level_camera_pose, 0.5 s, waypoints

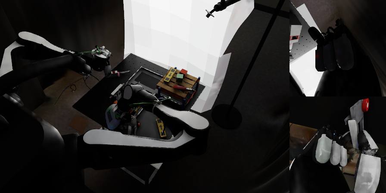R -64 851 535, 44 85 -29, 88 -47 -6, 13, tips 37 90 68, 37 52 72, 23 74 6, 39 72 -7, 54 70 -19. L -208 852 892, 49 86 11, -24 1 97, 40, tips 35 -107 75, 36 -41 78, 19 -74 13, 34 -73 -1, 49 -73 -14. Camera 899, 0 77 64, 100 0 0
R484713384544585471588453494013t500500500i500500500m500500500r500500500l500500500 L448713473549586511476501597040t500500500i500500500m500500500r500500500l500500500

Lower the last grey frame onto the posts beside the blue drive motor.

R484707384544585471588453494000 L448713473549586511476501597046t500501500i500499500
